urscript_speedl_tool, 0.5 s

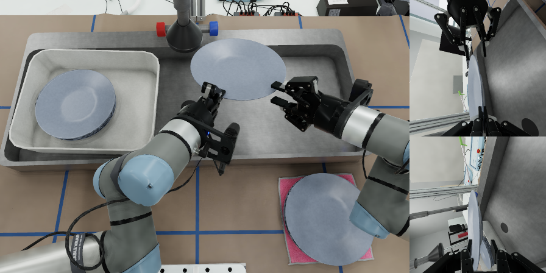R 179 549 319, -67 41 61, 16 89 -43, 40. L 44 547 314, 44 46 77, -10 88 -47, 4. Camera 801, 1 94 35, 100 -2 0

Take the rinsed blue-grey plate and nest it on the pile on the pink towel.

speedl(in_tool([0.000, -0.001, 0.006, 0.00, 0.00, 0.00]), a=5) # right
rq_move(139) # right
speedl(in_tool([0.000, -0.001, -0.001, 0.00, 0.00, 0.00]), a=5) # left
rq_move(255) # left
